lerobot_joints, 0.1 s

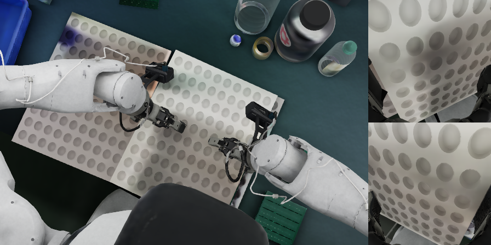R joints 11 -57 -39 -105 66 29 13, 328 -43 69, 1 42 -91, -1 -91 -42, 120. L joints 8 -36 19 -105 -37 26 -33, 330 145 68, 0 -42 -91, -1 -91 42, 120. Camera 181 18 1255, 14 6 -99, 41 -91 0
{"right_j1.pos": 10.8, "right_j2.pos": -56.7, "right_j3.pos": -38.9, "right_j4.pos": -105.2, "right_j5.pos": 66.3, "right_j6.pos": 28.5, "right_j7.pos": 13.3, "right_grip.pos": 100, "left_j1.pos": 8.0, "left_j2.pos": -36.0, "left_j3.pos": 18.8, "left_j4.pos": -105.3, "left_j5.pos": -36.7, "left_j6.pos": 26.0, "left_j7.pos": -32.8, "left_grip.pos": 100}

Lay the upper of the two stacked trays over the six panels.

{"right_j1.pos": 10.7, "right_j2.pos": -54.2, "right_j3.pos": -39.3, "right_j4.pos": -105.8, "right_j5.pos": 63.9, "right_j6.pos": 27.3, "right_j7.pos": 14.7, "right_grip.pos": 100, "left_j1.pos": 8.8, "left_j2.pos": -38.9, "left_j3.pos": 18.0, "left_j4.pos": -105.1, "left_j5.pos": -37.7, "left_j6.pos": 27.0, "left_j7.pos": -31.2, "left_grip.pos": 100}
